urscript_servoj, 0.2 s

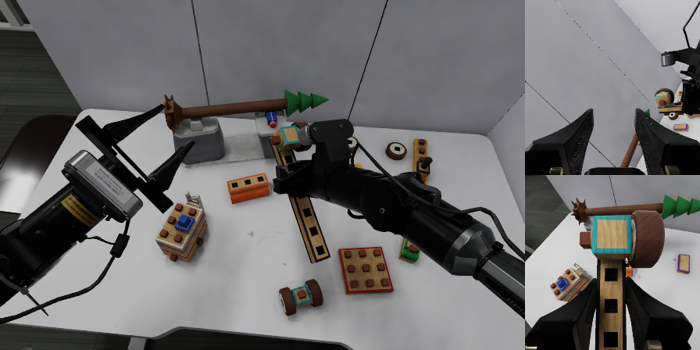R joints 38 90 -64 18 18 -2, 348 -21 241, 57 56 -60, 50 -82 -28, 31. L joints -17 55 -32 37 -35 10, 290 141 382, 79 -59 15, -35 -64 -69, 51. Camera 13 -10 697, 57 6 -82, 11 -99 0
servoj([0.6670, 1.5726, -1.1205, 0.3223, 0.3192, -0.0372]) # right
rq_move(175) # right
servoj([-0.2894, 0.9641, -0.5547, 0.6379, -0.6144, 0.1741]) # left
rq_move(124) # left

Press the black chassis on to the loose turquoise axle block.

servoj([0.6752, 1.5653, -1.1734, 0.3838, 0.3907, 0.0167]) # right
rq_move(254) # right
servoj([-0.2761, 0.8805, -0.4247, 0.6672, -0.7202, 0.1979]) # left
rq_move(127) # left
